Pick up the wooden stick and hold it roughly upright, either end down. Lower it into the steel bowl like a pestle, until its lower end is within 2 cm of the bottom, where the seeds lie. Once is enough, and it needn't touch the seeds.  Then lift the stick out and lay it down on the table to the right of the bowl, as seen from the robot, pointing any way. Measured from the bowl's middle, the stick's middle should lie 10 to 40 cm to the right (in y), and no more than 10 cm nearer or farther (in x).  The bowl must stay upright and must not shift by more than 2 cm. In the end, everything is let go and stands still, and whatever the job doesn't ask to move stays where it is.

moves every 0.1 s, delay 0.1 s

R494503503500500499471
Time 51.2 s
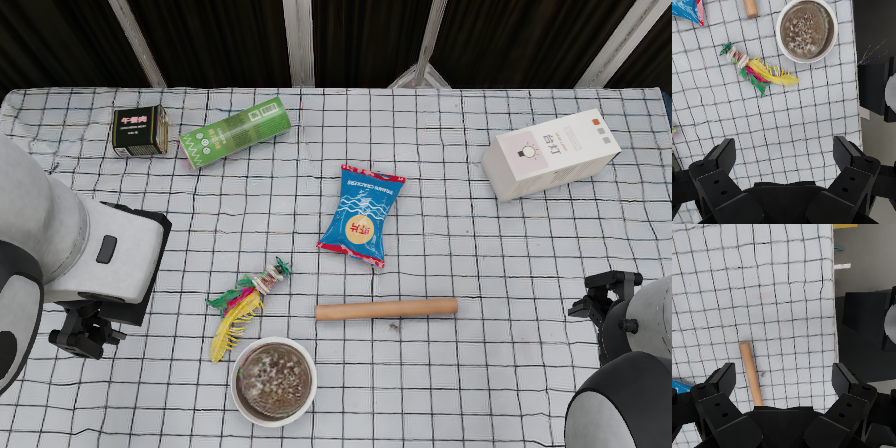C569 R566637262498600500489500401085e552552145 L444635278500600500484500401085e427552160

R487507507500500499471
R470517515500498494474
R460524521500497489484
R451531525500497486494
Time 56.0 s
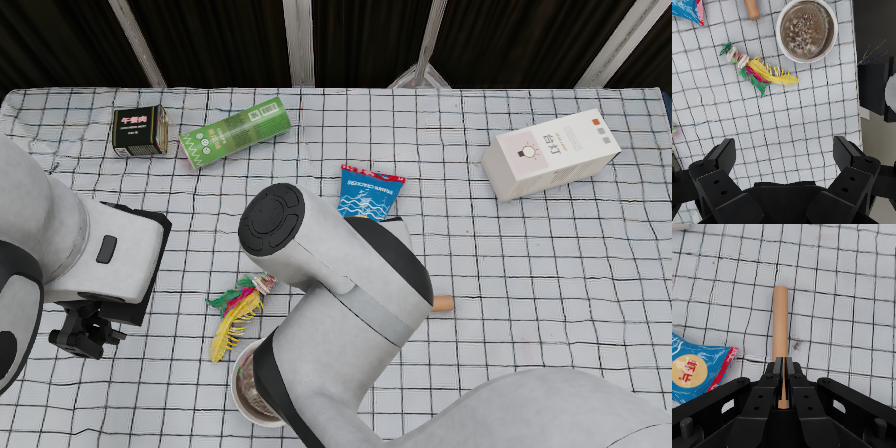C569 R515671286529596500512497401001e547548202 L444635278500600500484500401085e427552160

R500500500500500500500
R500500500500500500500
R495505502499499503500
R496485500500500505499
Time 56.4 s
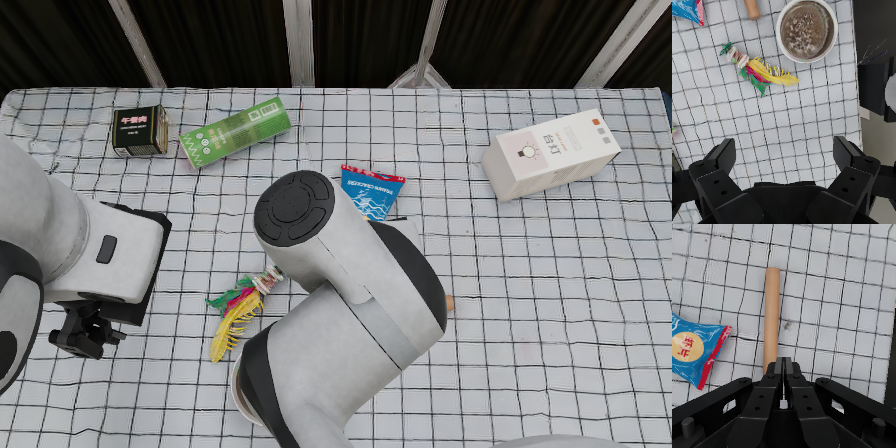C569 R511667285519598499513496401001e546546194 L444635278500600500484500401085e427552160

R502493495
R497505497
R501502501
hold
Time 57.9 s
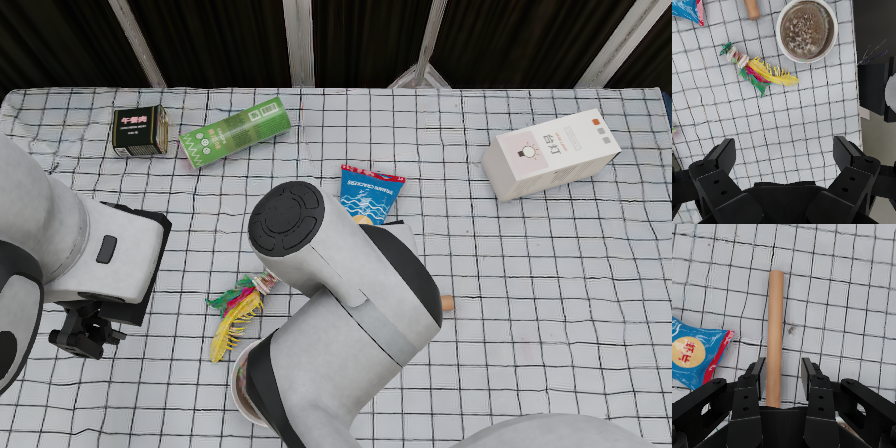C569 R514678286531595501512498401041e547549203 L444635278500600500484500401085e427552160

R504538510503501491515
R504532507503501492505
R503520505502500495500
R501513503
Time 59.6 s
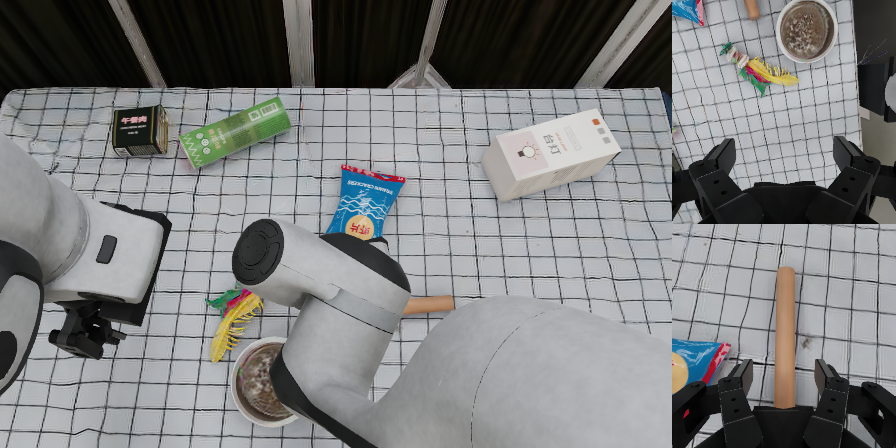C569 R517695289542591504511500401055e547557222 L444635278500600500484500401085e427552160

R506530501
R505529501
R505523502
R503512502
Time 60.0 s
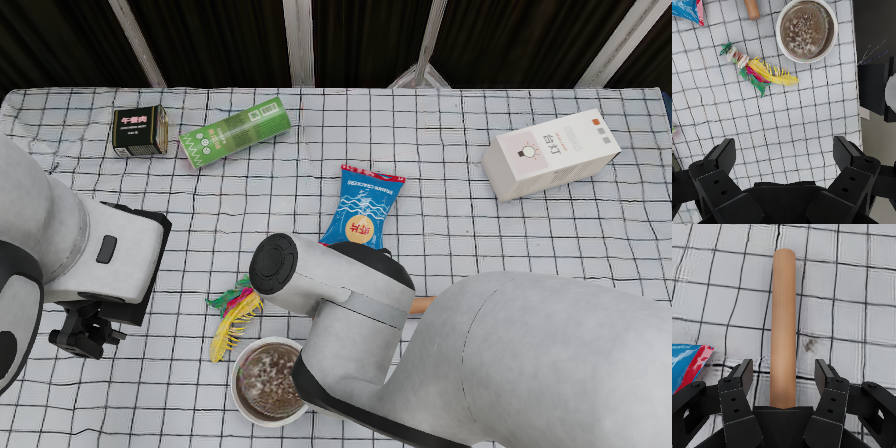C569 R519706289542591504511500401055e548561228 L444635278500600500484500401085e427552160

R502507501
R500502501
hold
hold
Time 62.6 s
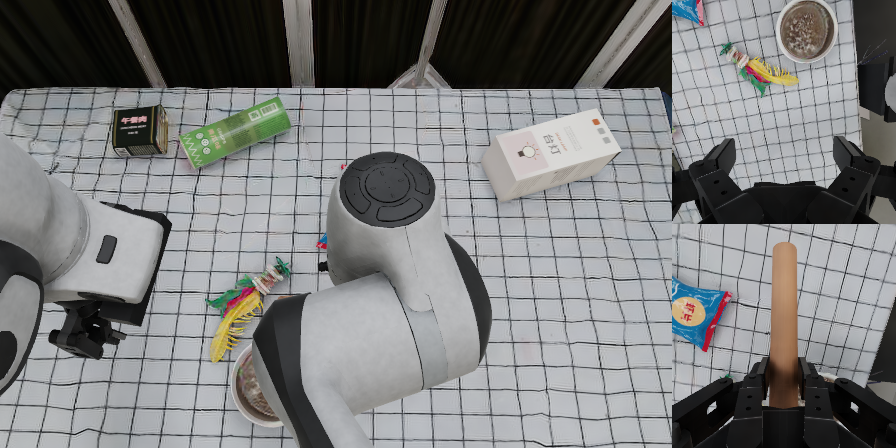C569 R505661280491599494519496402025e546545184 L444635278500600500484500401085e427552160

R467478475494496525490
R468479475495496525490
R467481476495496525490
R468483476495496525490
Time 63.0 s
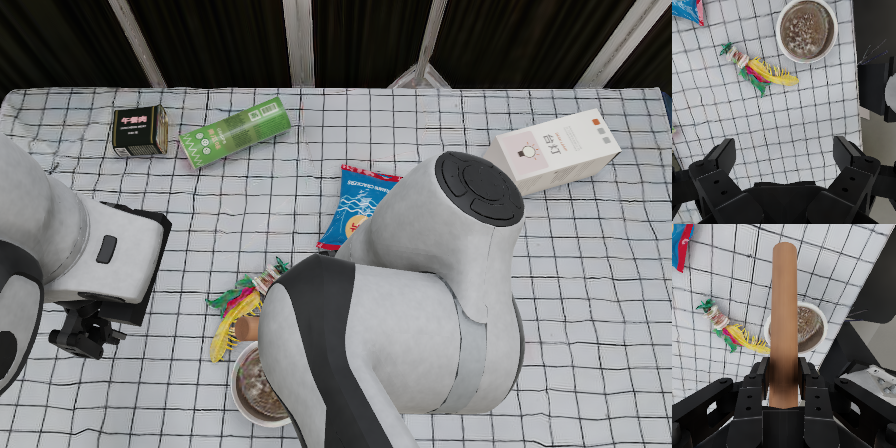C569 R491652270457589484526495404025e547545177 L444635278500600500484500401085e427552160

R468487477494496525490
R471489479495496525490
R475500483495496525490
R480510487495497524490
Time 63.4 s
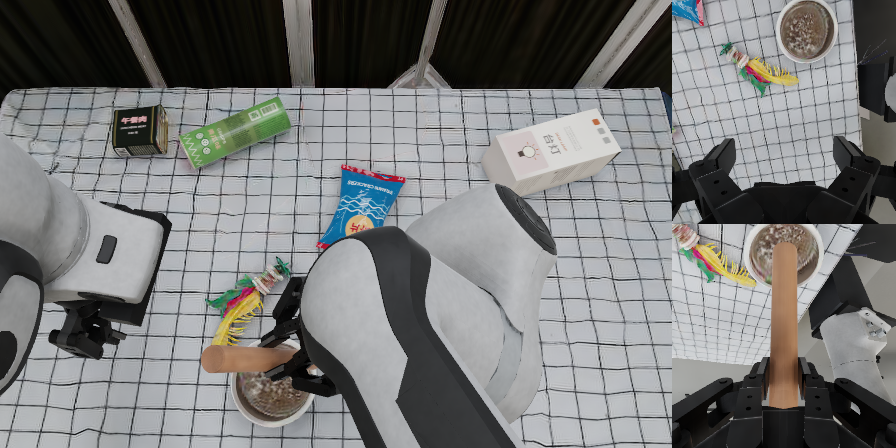C569 R479648261430566474533498406025e549545180 L444635278500600500484500401085e427552160

R488526493496498518490
R492532497498498513490
R494525500499499506490
R497516502
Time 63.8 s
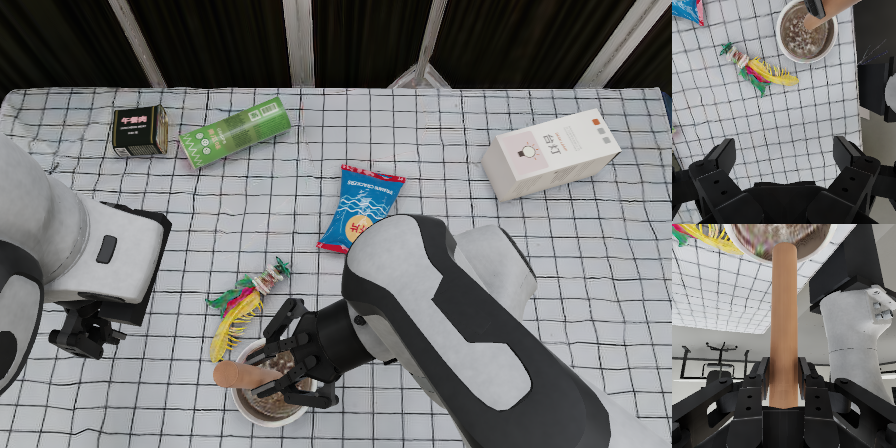C569 R475661258419550469536499407025e549545192 L444635278500600500484500401085e427552160

R498503503
R498498500
R499498500
R499498501
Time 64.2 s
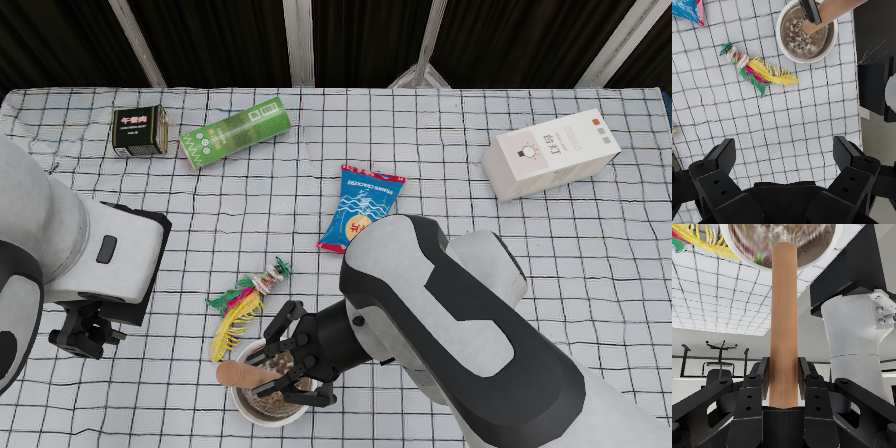C569 R475662259419550469535500406025e549546196 L444635278500600500484500401085e427552160

R499498501
R499498501
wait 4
R500505500
R500511500
R500523500
R499531501
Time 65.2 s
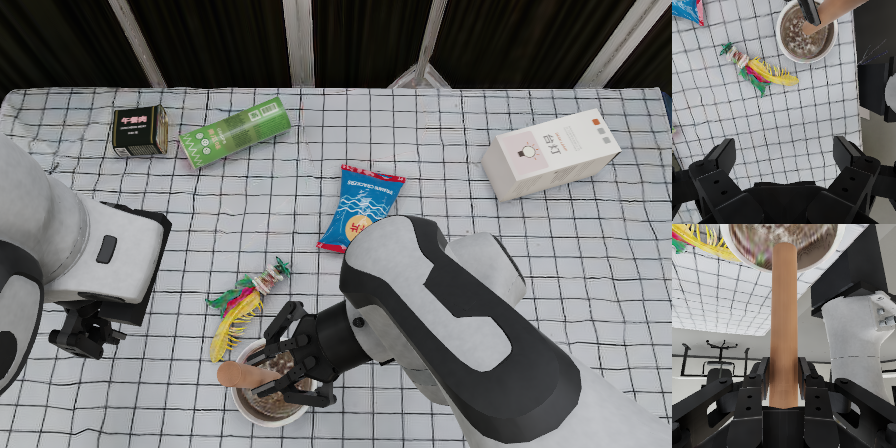C569 R475666258419550469535500406025e549547199 L444635278500600500484500401085e427552160

R498529501
R498522502
R499512502
R499509502
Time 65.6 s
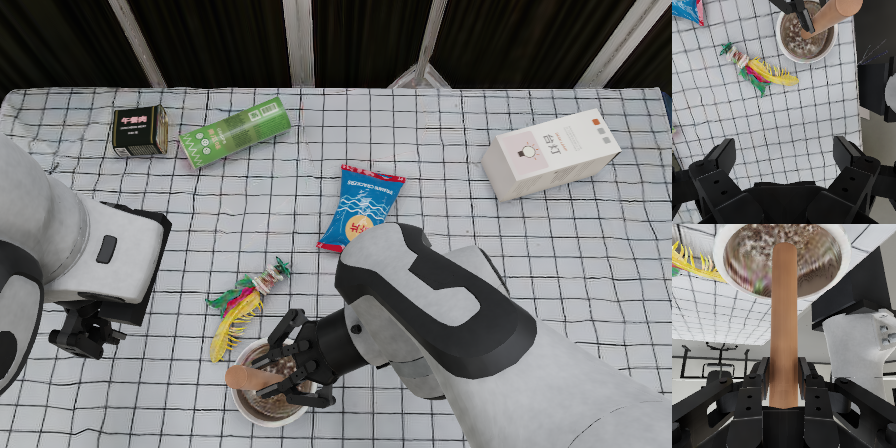C569 R475675258419550469535500406025e548549207 L444635278500600500484500401085e427552160

R499505501
R499503501
hold
hold
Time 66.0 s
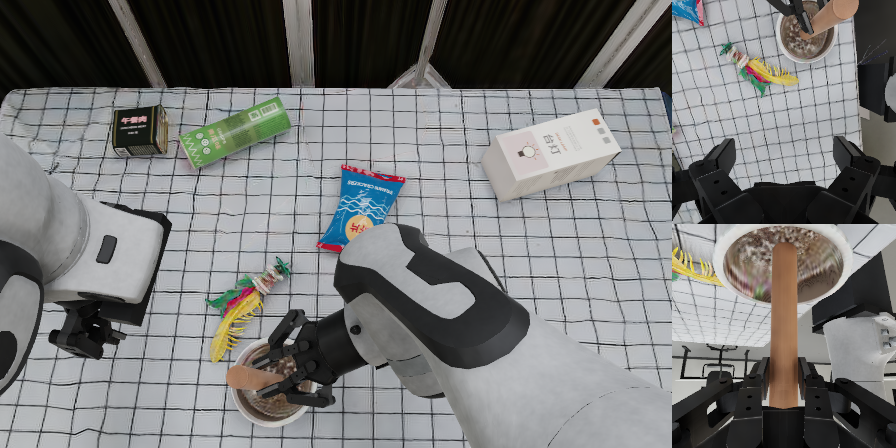C569 R475676258419550469535500406025e548549207 L444635278500600500484500401085e427552160

R500493501
R500485500
R504469500500502494490
R509461500500504488490
R515469501501506481490
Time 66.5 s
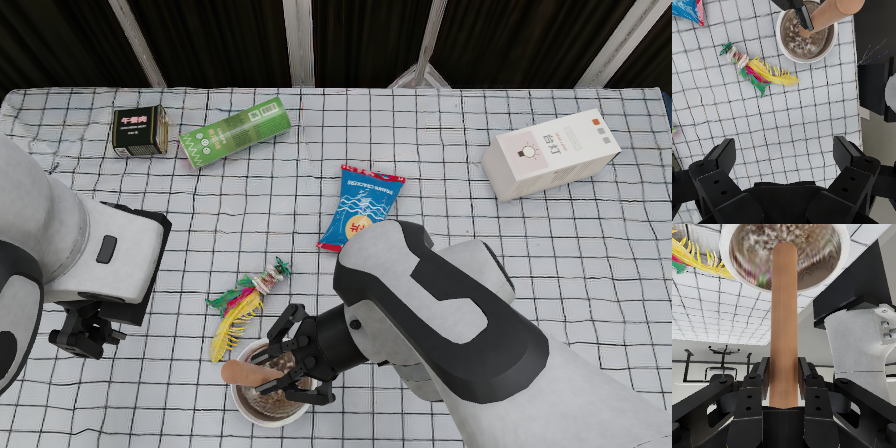C569 R476665260422556472532498405025e549547197 L444635278500600500484500401085e427552160

R519484501501507478490
R528503504500508476490
R532508506500508477490
R536512507500508477490
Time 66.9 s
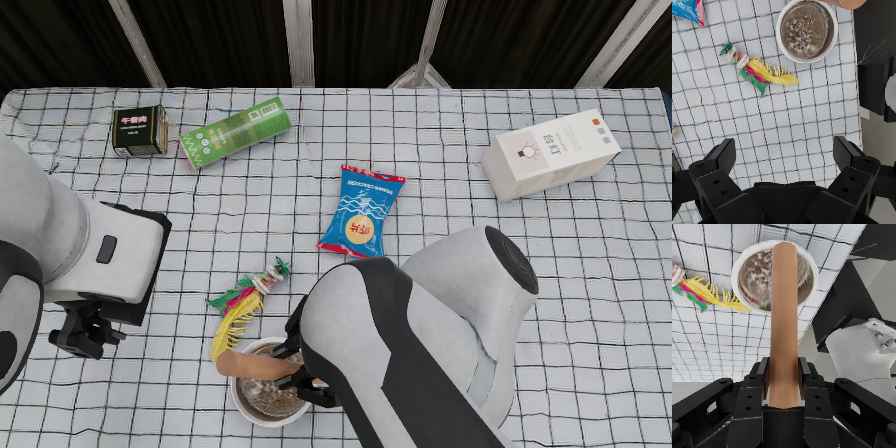C569 R487663262442579481519490402025e548544180 L444635278500600500484500401085e427552160

R537514506500508477490
R537516506501508476490
R537517507501508476490
R537519507501508476490
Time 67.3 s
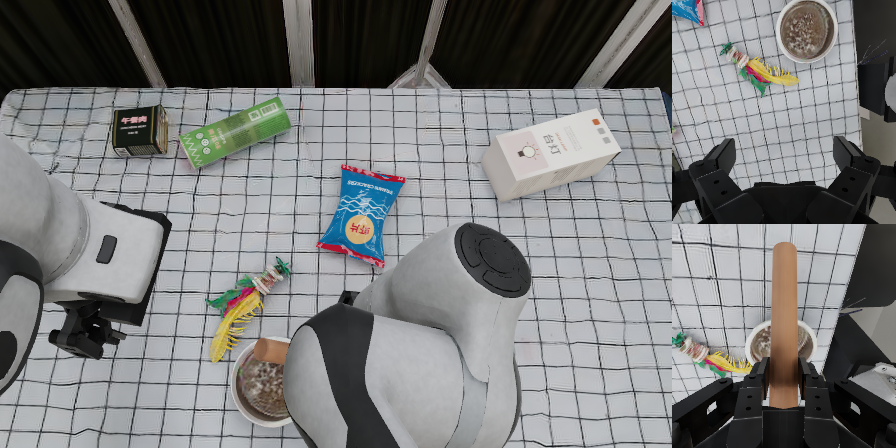C569 R502669264470595487503488401025e547545178 L444635278500600500484500401085e427552160

R537520508500509476490
R536526509500508477490
R534529509501508477490
R530532509501507478490
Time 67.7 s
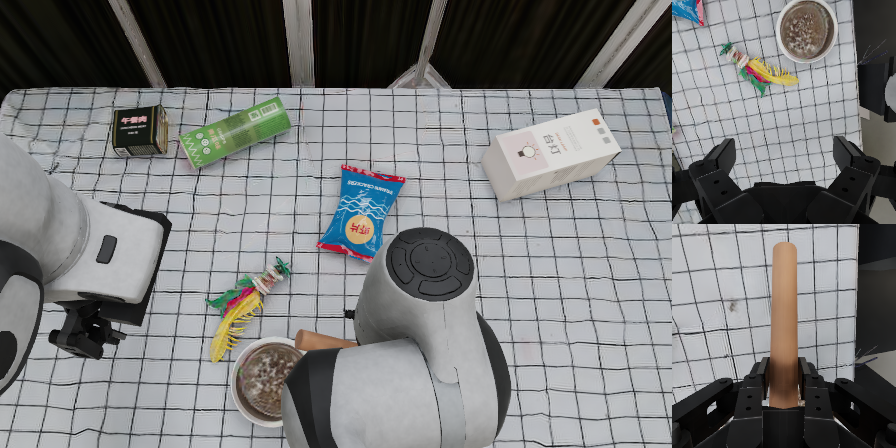C569 R518680267502599489486490402025e546545185 L444635278500600500484500401085e427552160

R524532507501506480490
R517533507501507482490
R514533507501506483490
R509532505501505485490
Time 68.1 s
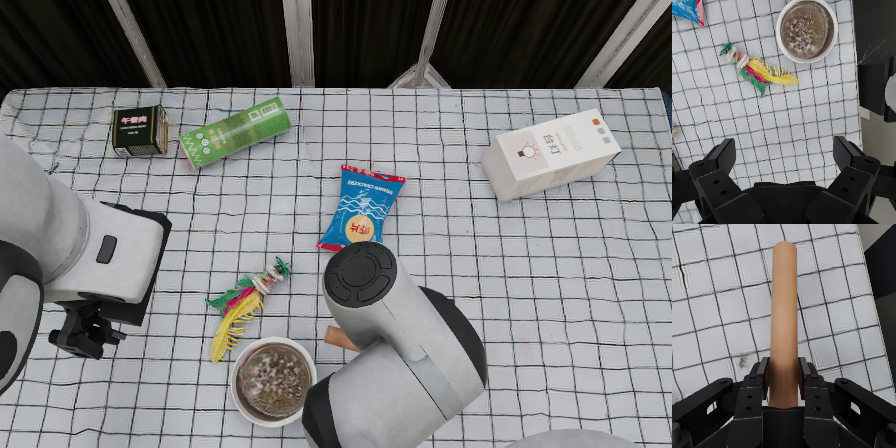C569 R526694268528595489475496403025e549549203 L444635278500600500484500401085e427552160

R507530505501504487490
R505527503501502492490
R502525503500501495490
R502517503
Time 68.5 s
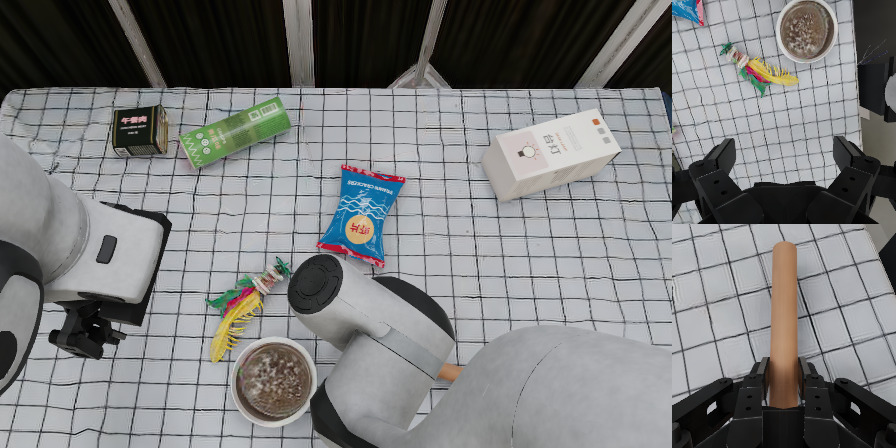C569 R528705269539591487470500405025e551555220 L444635278500600500484500401085e427552160

R501510503
R501503502
hold
hold
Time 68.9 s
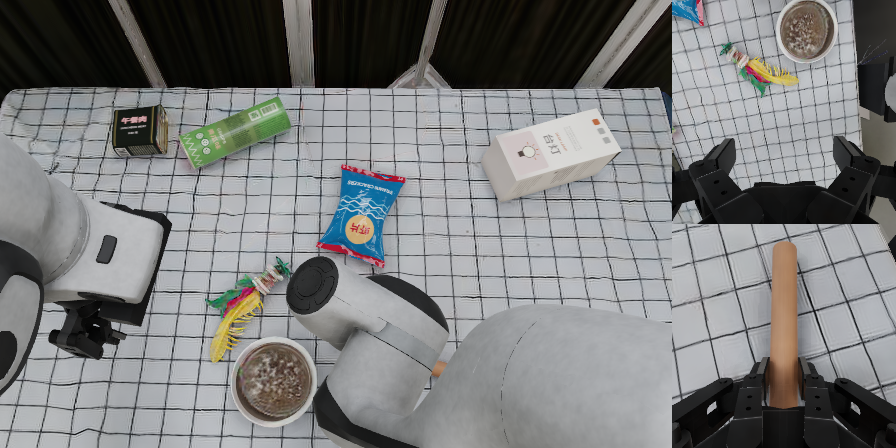C569 R528708269540591487470500405025e552557224 L444635278500600500484500401085e427552160

hold
hold
R500501500501500500531
R500500500501500500531
R500500500500500500531
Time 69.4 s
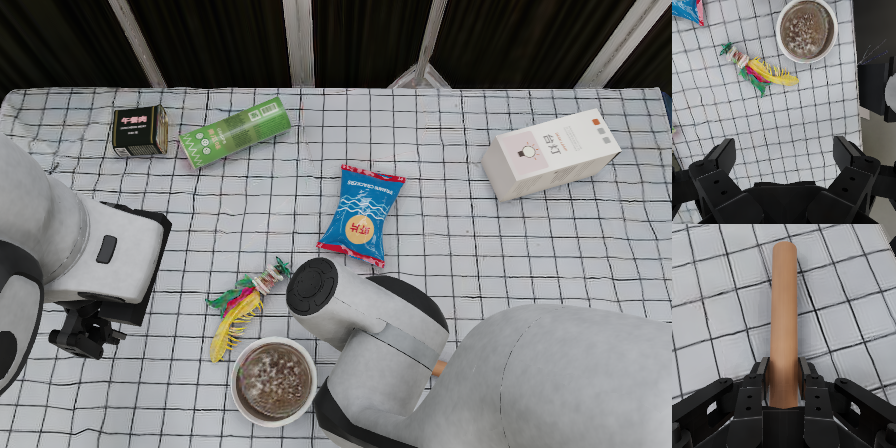C569 R528708270540591488470501404033e552557224 L444635278500600500484500401085e427552160

R501500500500500500522
R499493500500500500513
R497486501
R494470501
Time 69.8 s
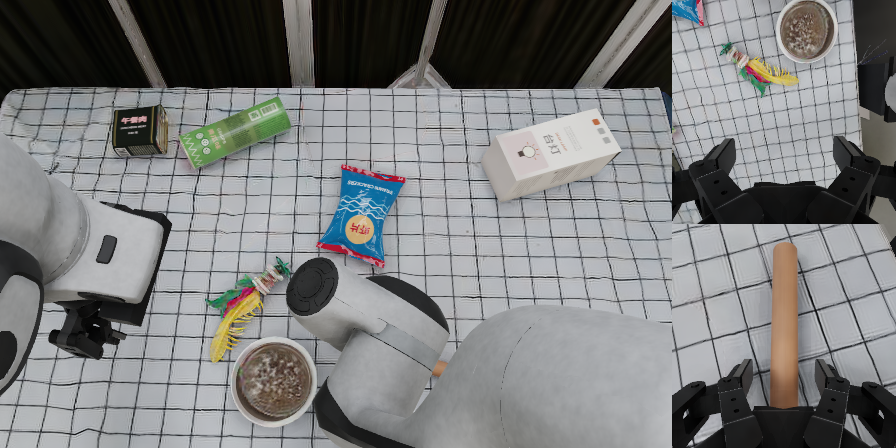C569 R527706270540591488470501405056e551555220 L444635278500600500484500401085e427552160

R492460501
R492455500
R492457500
R495470500
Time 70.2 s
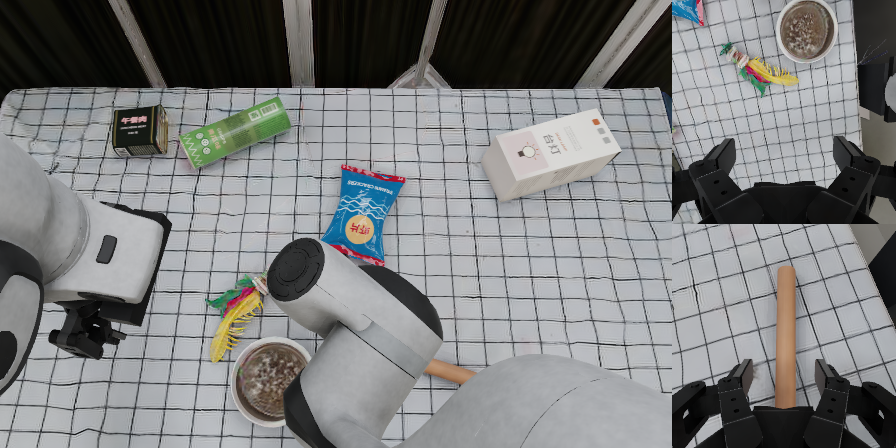C569 R524688271540591489470501404056e548550209 L444635278500600500484500401085e427552160

R496480500
R499494499
hold
hold
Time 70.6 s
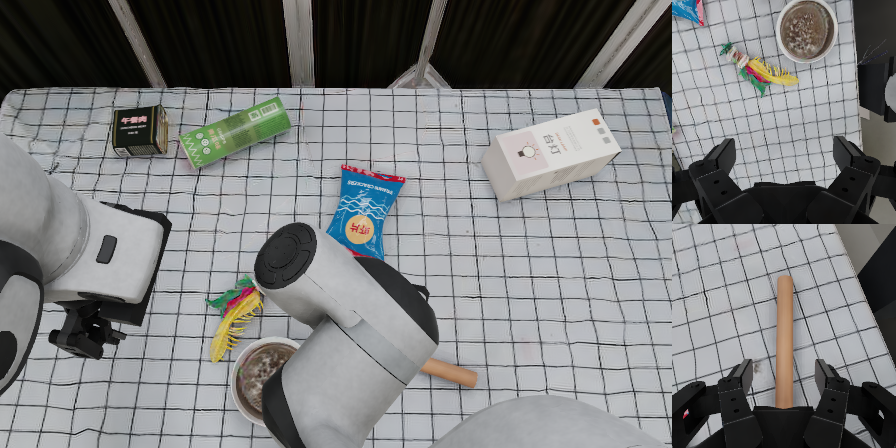C569 R523684271540591488470501405056e547548203 L444635278500600500484500401085e427552160

hold
hold
hold
hold
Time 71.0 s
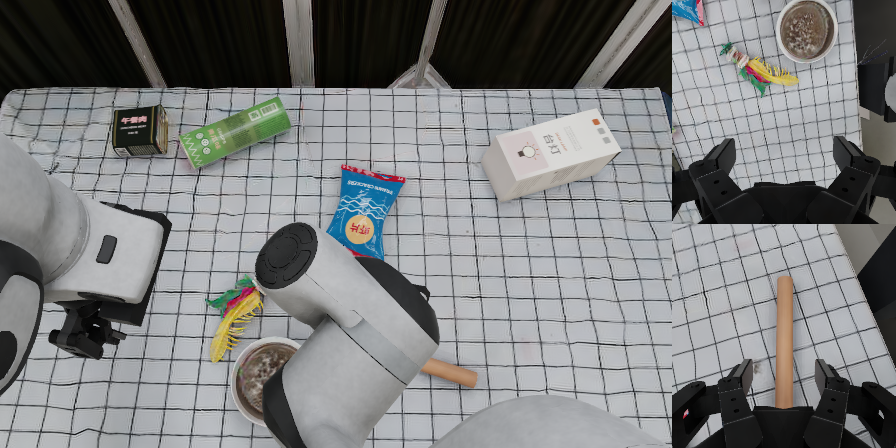C569 R523684271540591488470501405056e547548203 L444635278500600500484500401085e427552160

hold
hold
hold
hold
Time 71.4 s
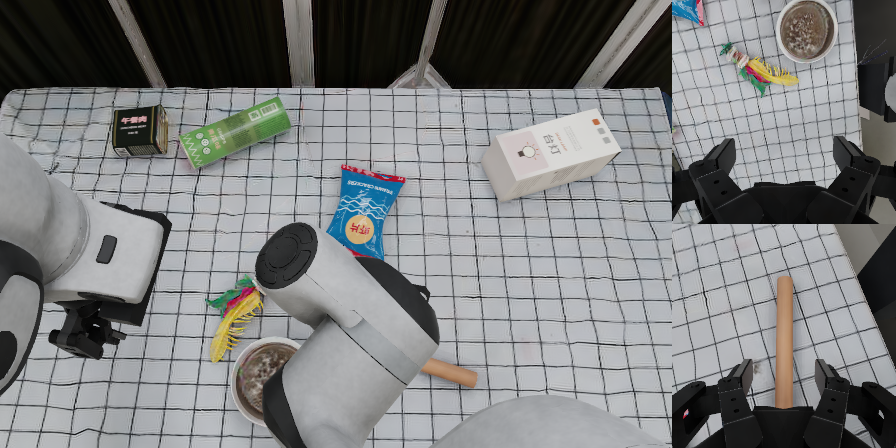C569 R523684271540591488470501405056e547548203 L444635278500600500484500401085e427552160

hold
hold
hold
hold
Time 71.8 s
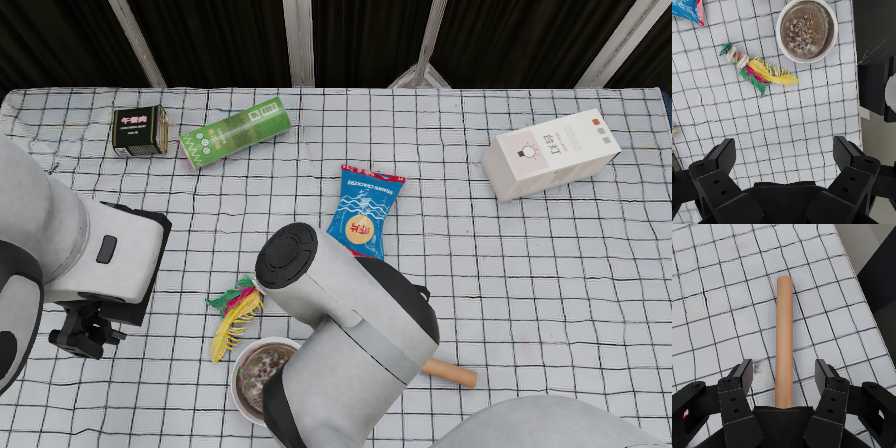C569 R523684271540591488470501405056e547548203 L444635278500600500484500401085e427552160

done
